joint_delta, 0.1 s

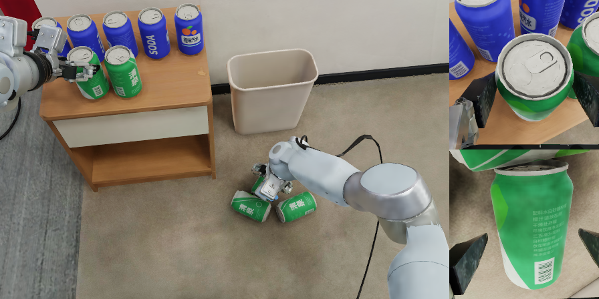R joints 0 68 -84 41 -18 10 -31, 611 -233 42, 29 2 -96, 64 74 21, 89. L joints 116 53 -61 -80 -122 17 6, 730 196 540, 66 -34 -67, -46 -89 1, 66. Camera 86 1 1193, 50 -9 -86, -17 -98 0

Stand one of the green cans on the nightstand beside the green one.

R489516501465501511509499 L504500502498502496497459
